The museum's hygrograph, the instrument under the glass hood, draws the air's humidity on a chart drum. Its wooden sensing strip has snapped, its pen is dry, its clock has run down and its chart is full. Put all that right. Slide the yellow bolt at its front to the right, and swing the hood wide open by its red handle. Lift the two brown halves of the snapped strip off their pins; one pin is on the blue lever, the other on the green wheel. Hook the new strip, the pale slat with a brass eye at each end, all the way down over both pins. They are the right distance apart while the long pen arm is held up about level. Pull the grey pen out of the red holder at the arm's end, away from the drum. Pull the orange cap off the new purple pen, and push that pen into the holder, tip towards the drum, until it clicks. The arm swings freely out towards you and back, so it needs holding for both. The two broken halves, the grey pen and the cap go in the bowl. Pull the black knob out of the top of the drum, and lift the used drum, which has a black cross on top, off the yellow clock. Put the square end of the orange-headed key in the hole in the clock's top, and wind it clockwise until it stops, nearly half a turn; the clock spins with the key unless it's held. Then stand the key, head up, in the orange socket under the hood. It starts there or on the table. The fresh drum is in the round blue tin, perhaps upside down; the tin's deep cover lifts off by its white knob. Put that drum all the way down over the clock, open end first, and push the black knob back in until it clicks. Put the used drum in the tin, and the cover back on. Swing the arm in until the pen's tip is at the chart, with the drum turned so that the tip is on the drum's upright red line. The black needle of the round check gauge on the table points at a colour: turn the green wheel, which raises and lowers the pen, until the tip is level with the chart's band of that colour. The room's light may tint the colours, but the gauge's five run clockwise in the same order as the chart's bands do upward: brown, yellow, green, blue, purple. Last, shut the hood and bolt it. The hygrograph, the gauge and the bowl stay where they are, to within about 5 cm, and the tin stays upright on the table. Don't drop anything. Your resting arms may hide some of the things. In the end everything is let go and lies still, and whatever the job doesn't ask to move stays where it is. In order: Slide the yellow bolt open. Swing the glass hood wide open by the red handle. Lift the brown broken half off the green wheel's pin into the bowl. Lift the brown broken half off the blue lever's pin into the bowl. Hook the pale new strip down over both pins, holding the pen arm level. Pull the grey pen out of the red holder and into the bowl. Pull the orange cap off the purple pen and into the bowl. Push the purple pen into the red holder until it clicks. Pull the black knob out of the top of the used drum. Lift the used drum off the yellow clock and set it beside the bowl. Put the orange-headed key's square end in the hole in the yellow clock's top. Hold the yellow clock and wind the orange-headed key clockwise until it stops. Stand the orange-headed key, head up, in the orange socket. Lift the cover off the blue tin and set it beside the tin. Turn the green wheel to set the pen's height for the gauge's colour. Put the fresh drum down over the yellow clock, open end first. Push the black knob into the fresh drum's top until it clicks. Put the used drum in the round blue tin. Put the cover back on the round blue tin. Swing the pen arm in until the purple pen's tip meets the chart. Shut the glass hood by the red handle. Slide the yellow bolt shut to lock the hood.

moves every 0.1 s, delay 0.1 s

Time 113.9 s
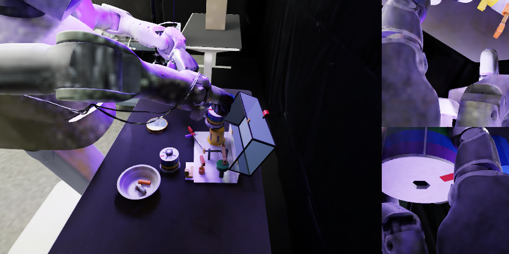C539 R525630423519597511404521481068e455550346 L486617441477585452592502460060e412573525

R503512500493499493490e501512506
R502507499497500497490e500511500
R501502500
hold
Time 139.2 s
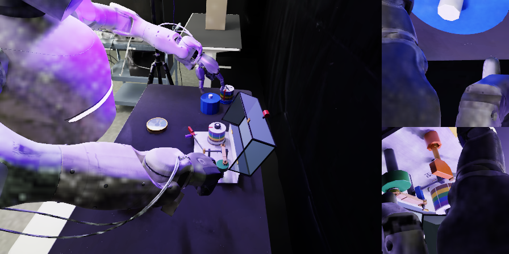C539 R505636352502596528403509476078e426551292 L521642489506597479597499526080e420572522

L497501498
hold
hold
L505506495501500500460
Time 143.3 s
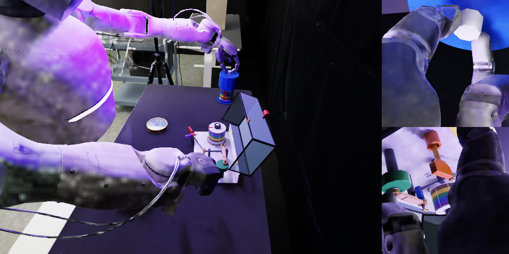C539 R505636352502596528403509476078e426551292 L545628509512597481592497538015e436575513

L500527501
L499530499
L499530499
L500522499
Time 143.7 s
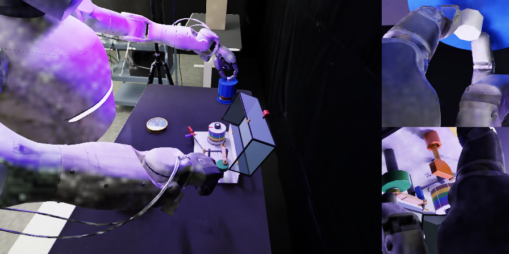C539 R505636352502596528403509476078e426551292 L545640509512597481592496539015e436578511

L500514498
L500509499
L500508499
L500504499
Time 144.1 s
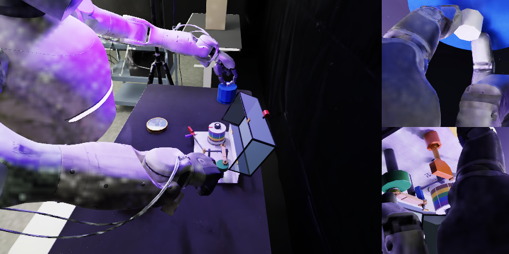C539 R505636352502596528403509476078e426551292 L545644509512597481592496539015e437580509

hold
hold
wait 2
L500500500500500500516
L500500500500500500516
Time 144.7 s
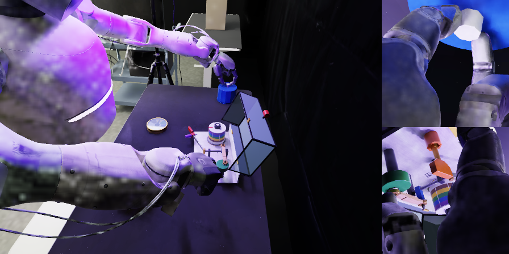C539 R505636352502596528403509476078e426551292 L545645509512597481592496539015e438580509

L500500500500500500511
hold
hold
hold
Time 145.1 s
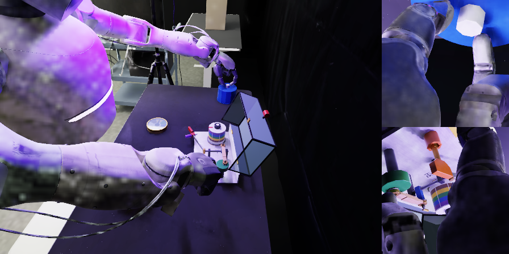C539 R505636352502596528403509476078e426551292 L545645509512597481592496539025e437580510

hold
L500489500
L500478500
L485481482497500500500
L470487462493501500500
L461499455492501500500
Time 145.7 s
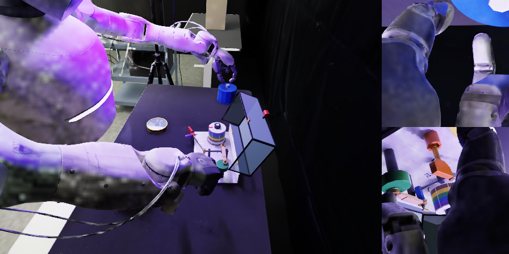C539 R505636352502596528403509476078e426551292 L539637500512596475593498538025e430578515

L459505451492501500500
L458511450492501500500
L459512450491501500500
L459513449491501500500e487492508
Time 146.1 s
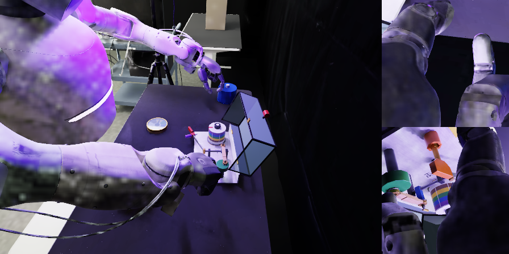C539 R505636352502596528403509476078e426551292 L522640477512592462593502536025e419576521

L460513450491501499500e491494505
L460512450491501500500
L459513449491501500500
L462512452492501500500
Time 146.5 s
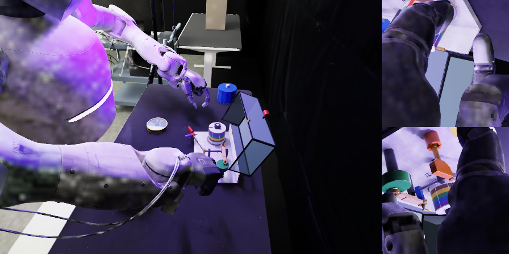C539 R505636352502596528403509476078e426551292 L504645454513585450594506534025e415576522

L465511455493501500500
L475507467494500500500
L483505478496500500500
L492503490
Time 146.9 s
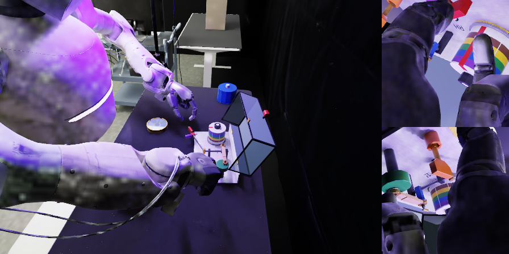C539 R505636352502596528403509476078e426551292 L493649439513581442594508532026e413581521

L498501498
hold
hold
L508495493500499500492
L516489487499499500492
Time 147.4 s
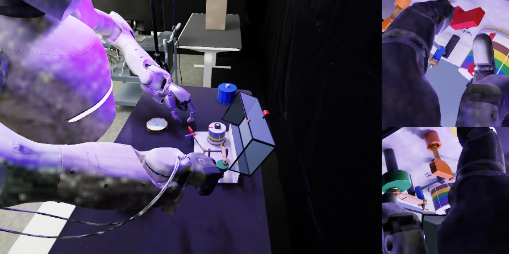C539 R505636352502596528403509476078e426551292 L494648437513581442594508533024e414583519

L513505488
L509523492
L509520496501502496500
L512512501503503492500
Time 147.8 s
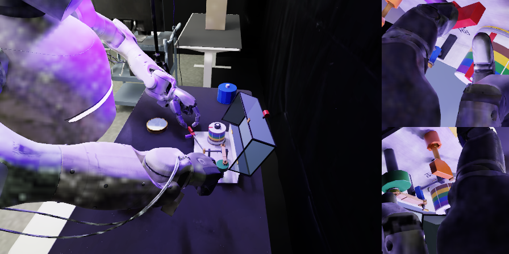C539 R505636352502596528403509476078e426551292 L499653434515580442595505532020e417588515

L520506504502510495500
L528502505500517498500
L529499504500506499500
L525499501500494500500
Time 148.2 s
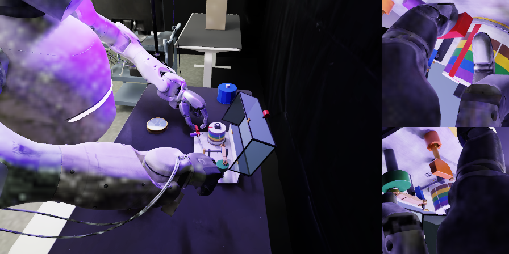C539 R505636352502596528403509476078e426551292 L510655436512581442598500519020e421590512

L514500499500495500500
L506500499
L503500500
hold
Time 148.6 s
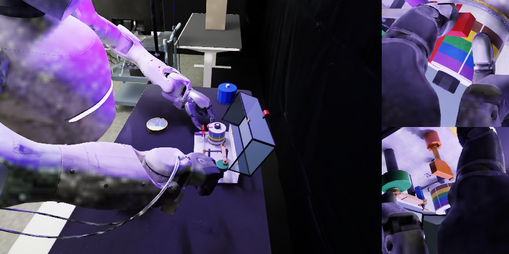C539 R505636352502596528403509476078e426551292 L514655436514581443597500524020e423592510

hold
hold
L498499499500501500508
L496497500500501500508
L497486500
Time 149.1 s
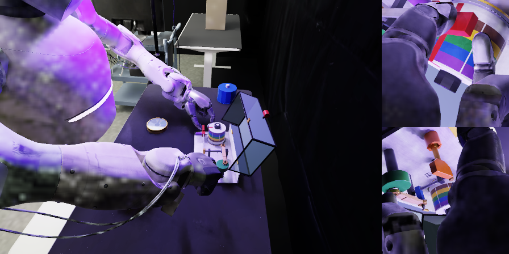C539 R505636352502596528403509476078e426551292 L513654436514581443597499523024e423591511

L499475501
L500471501
L500472501
L509467491501502500500
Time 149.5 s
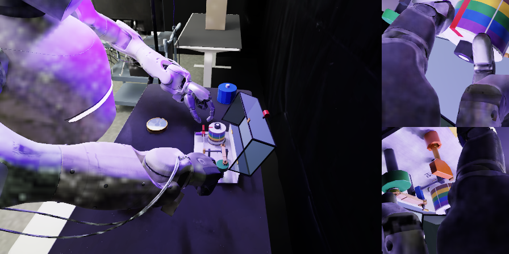C539 R505636352502596528403509476078e426551292 L513643436514581443597500523024e424588513

L518461481502505500500
L523453473502508499500
L526449471503509499500
L530449470503508499500
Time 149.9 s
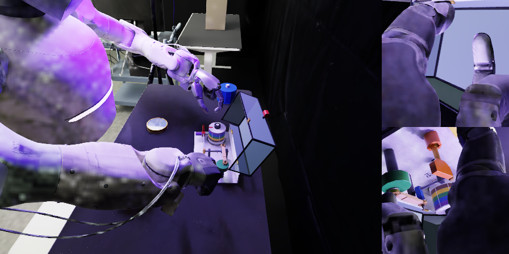C539 R505636352502596528403509476078e426551292 L522624426508583445599499512024e433585508

L532451470502508499500
L542463472502507499500e542485467
L553475475502507499500e545481459
L559489480501505499500
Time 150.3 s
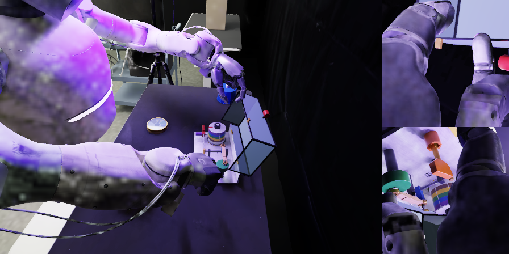C539 R505636352502596528403509476078e426551292 L541608415503585447600497501024e450581494

L561501483500503499500
L542512483
L525518481500502500500
L512518485
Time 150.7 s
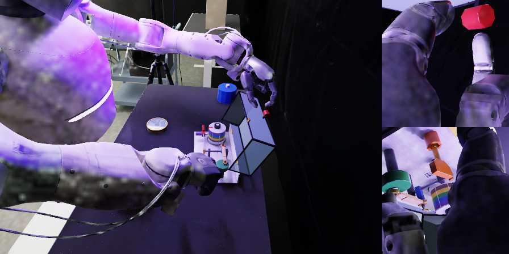C539 R505636352502596528403509476078e426551292 L561613409502585448600497498024e462575475

L502512487
L500507495
L499502498
hold
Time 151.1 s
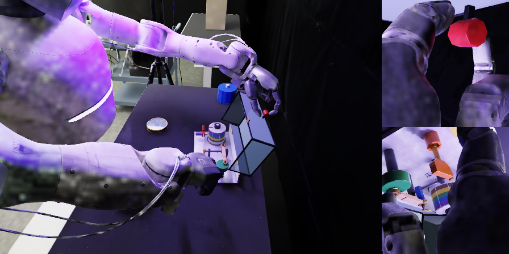C539 R505636352502596528403509476078e426551292 L562616406502585448600497498024e463575469

hold
L493497499500500499493
L487494500501499499493
L482493502
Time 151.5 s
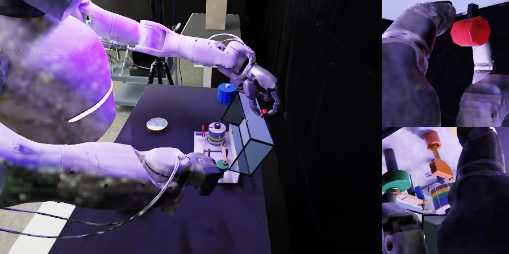C539 R505636352502596528403509476078e426551292 L559614405503585448600495498020e461577474

L478492503
L467493503500500496500
L458493504500500492500
L454498504500499483500
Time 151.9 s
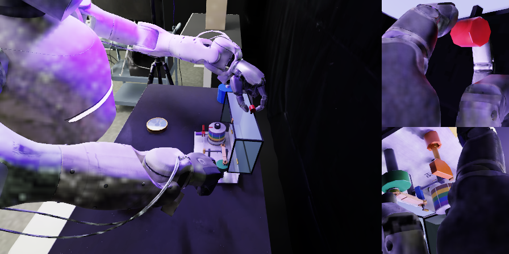C539 R505636352502596528403509476078e426551292 L545610405508585448599489498020e453581487

L453503504499499474500
L453511505499500471500e464508539
L454516505500500469500e467506530
L457521504497501474500
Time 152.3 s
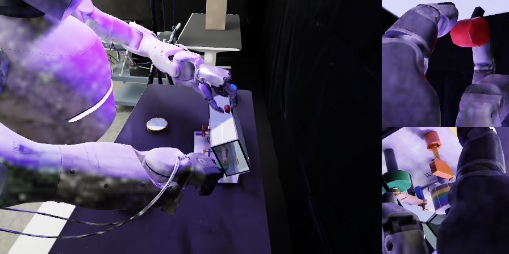C539 R505636352502596528403509476078e426551292 L525613406545573448584446498020e439587502

L459525503494503479500
L466527503494504489500
L471528502494506498500
L479523502498505499500
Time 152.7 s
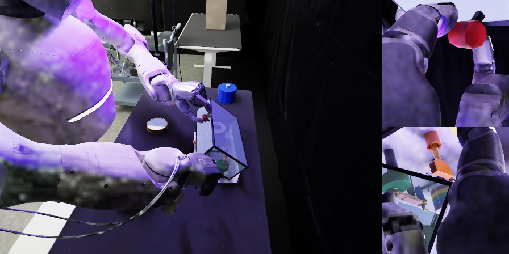C539 R505636352502596528403509476078e426551292 L509624406553558438573431498020e430591507

L484519501502503500500
L490513501505505500500
L494510501507507500500
L499505502504504500500
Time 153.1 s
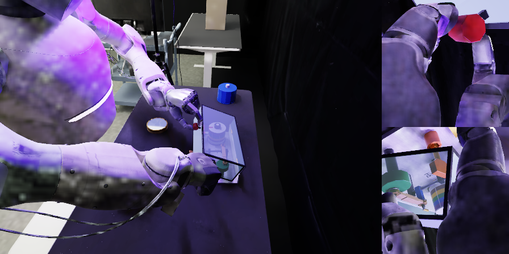C539 R505636352502596528403509476078e426551292 L504631406548562438572432488020e428591508

hold
hold
hold
hold
L502501503494494503527
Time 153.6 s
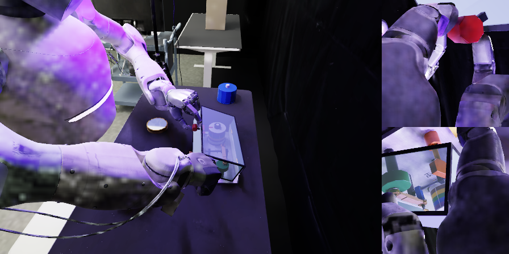C539 R505636352502596528403509476078e426551292 L504631407547562438572432486020e428591508

L503502504488488506527
L502504504483483509512
L502505506480480511500
L500508504485487508500
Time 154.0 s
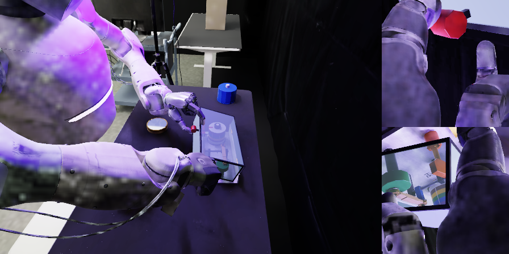C539 R505636352502596528403509476078e426551292 L505633409556553436579442521044e424596505

L498510502490493504500e480521488
L496514500495499501500e478520489
L492519498499504498500
L493517498503503497500
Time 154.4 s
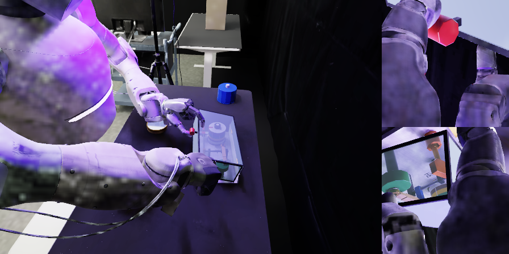C539 R505636352502596528403509476078e426551292 L504638410557548433579446528044e418603501

L494516498507502497500
L496513498509501497500e486511493
L497511498509500497500e483512492
L487509497509504500500
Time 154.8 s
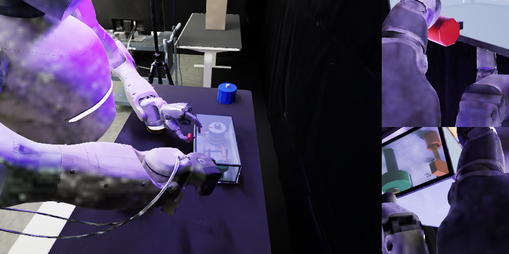C539 R505636352502596528403509476078e426551292 L502644409558553439577439520044e415605500

L480506497509509502500
L478504498506511504500
L478502499503511505500
L488501500502506503500
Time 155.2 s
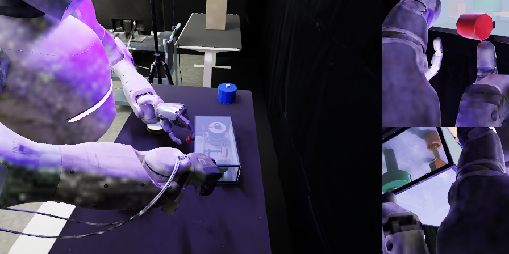C539 R505636352502596528403509476078e426551292 L493646408546562436582442503044e414603504

L497501500
hold
hold
hold
R495503507495494496466 L497493508503504504500
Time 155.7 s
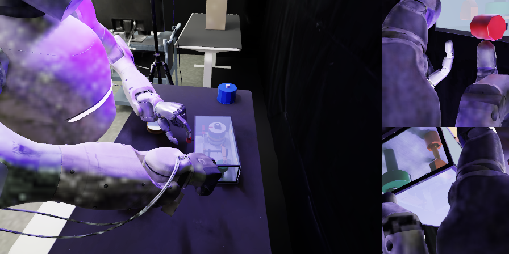C539 R505636352502596528403509476078e426550293 L492646408545563436582443501044e414599507

R489506513490488492466 L495485515506507508500
R484508519487482488490 L495480521508509511500
R481510522484479486500 L494477524508510512500
R482511523483478486500 L496482519506507509500
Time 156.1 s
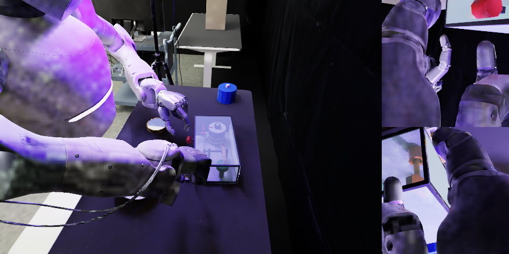C539 R498639360514598510415517450044e429548295 L489638416525575438589458485044e416590515

R486510523484478485500 L497488513505505506500
R491510523484478485500 L498494506503503503500
R495511523483478486500 L500498502
R501511523483478486500
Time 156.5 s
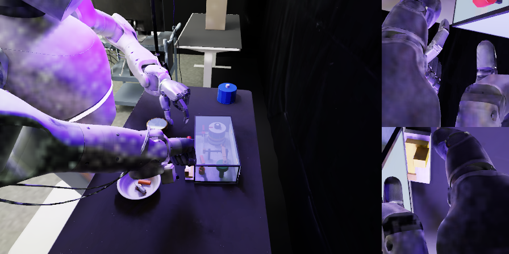C539 R494644370536593494442517420044e436546302 L489635419518579441591463479044e416583519

R505511522484478486500
R507510521484479486500
R508510520485480487500e526486544
R506507514490486491500e522484541
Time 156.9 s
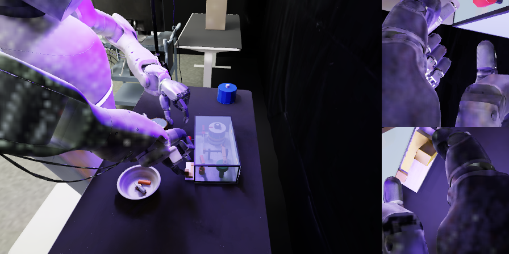C539 R497649379558580488473505404044e444544314 L489635419518579441591463479044e416583519

R505503510493490494500
R502502505496495497500
Re502497507
Re501497504
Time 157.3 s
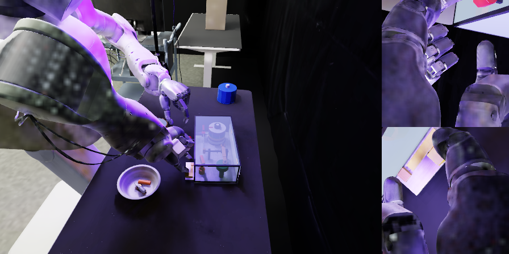C539 R498650381563576488482500402044e449541323 L489635419518579441591463479044e416583519

hold
hold
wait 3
R499512500
R498523501
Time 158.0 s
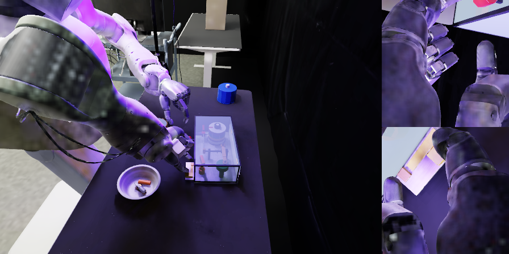C539 R498652381564576488482500402044e450541325 L489635419518579441591463479044e416583519

R499515509e509505522
R500505516e509496528
R501500516
R501500512
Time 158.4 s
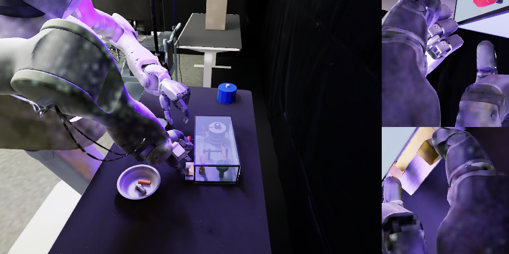C539 R497656386563576488482500402044e453543332 L489635419518579441591463479044e416583519

R501500509
R500500506e502497511
R500500503e502496509
R500499502
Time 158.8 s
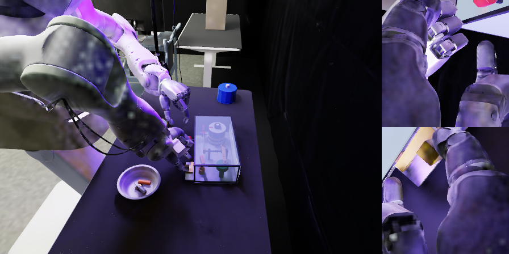C539 R497656388564576487482499402044e453543335 L489635419518579441591463479044e416583519

R500499502
R500499502
R500499502
R500499502
R500499502
R500499502
R497486499501500500515
R494473496501500500515
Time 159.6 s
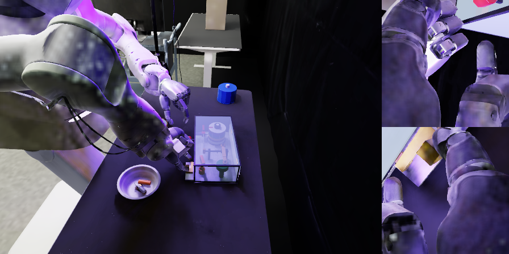C539 R496654388563577488482500402051e452539334 L489635419518579441591463479044e416583519

R486467488501501500508
R476465483
R482473485
R489482490e491477499
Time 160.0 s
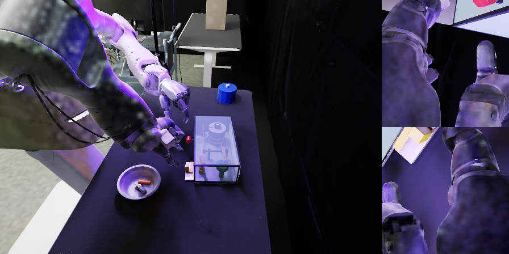C539 R489641383563577488481501402058e448528329 L489635419518579441591463479044e416583519

R495491495e496486505
R499497499
hold
hold
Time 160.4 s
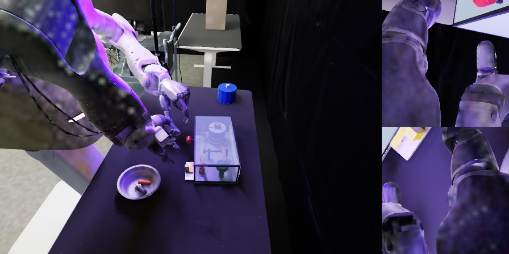C539 R487639381563577488481500402058e446524329 L489635419518579441591463479044e416583519

hold
hold
hold
hold
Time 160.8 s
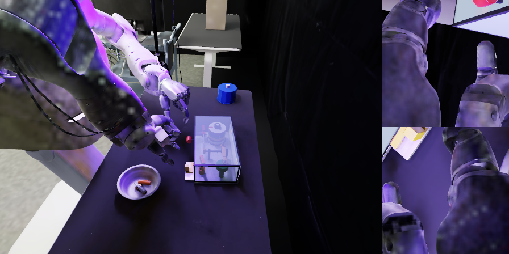C539 R487638381563577488481501402058e446524329 L489635419518579441591463479044e416583519

hold
hold
hold
hold
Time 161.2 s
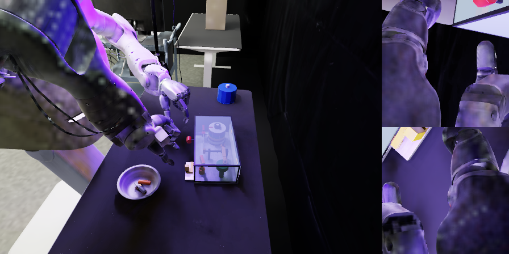C539 R487638381563577488481501402058e446524329 L489635419518579441591463479044e416583519

hold
hold
hold
